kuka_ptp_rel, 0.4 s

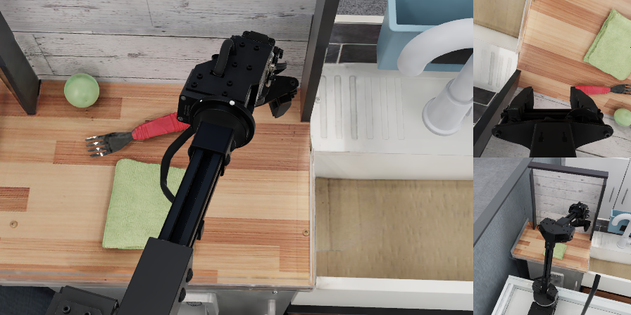R joints -10 13 8 4 58 -35, 357 -57 257, 14 0 -99, -38 93 -5, 48. Camera 82 -69 904, 33 3 -94, 9 -100 0

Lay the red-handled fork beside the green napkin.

PTP_REL {A1 3.88, A2 2.93, A3 -1.27, A4 -1.24, A5 0.62, A6 6.80}
